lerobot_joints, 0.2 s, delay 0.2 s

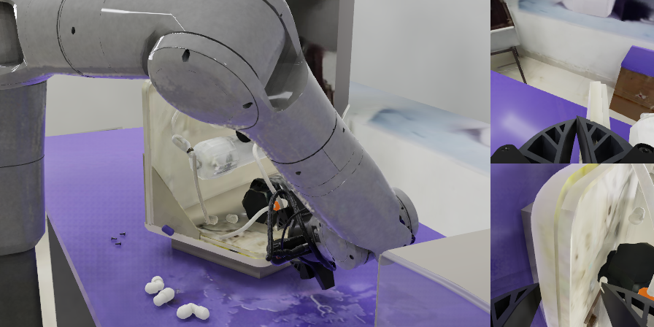R joints 5 -31 -54 -82 -59 -30 -49, 398 -173 52, 6 88 -47, -17 48 86, 46. L joints 136 66 -140 -114 -162 -25 75, 515 155 284, 73 36 -58, 45 -89 1, 10. Camera -54 -954 468, 41 86 -31, 90 -43 1
{"right_j1.pos": 5.0, "right_j2.pos": -31.4, "right_j3.pos": -53.5, "right_j4.pos": -81.9, "right_j5.pos": -59.4, "right_j6.pos": -30.1, "right_j7.pos": -49.0, "right_grip.pos": 51, "left_j1.pos": 136.1, "left_j2.pos": 65.8, "left_j3.pos": -140.2, "left_j4.pos": -113.8, "left_j5.pos": -162.1, "left_j6.pos": -25.5, "left_j7.pos": 74.5, "left_grip.pos": 11}

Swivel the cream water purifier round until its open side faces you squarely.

{"right_j1.pos": 6.3, "right_j2.pos": -30.6, "right_j3.pos": -53.5, "right_j4.pos": -83.1, "right_j5.pos": -59.4, "right_j6.pos": -30.9, "right_j7.pos": -48.2, "right_grip.pos": 51, "left_j1.pos": 134.6, "left_j2.pos": 65.0, "left_j3.pos": -140.6, "left_j4.pos": -114.5, "left_j5.pos": -162.9, "left_j6.pos": -24.8, "left_j7.pos": 75.5, "left_grip.pos": 0}
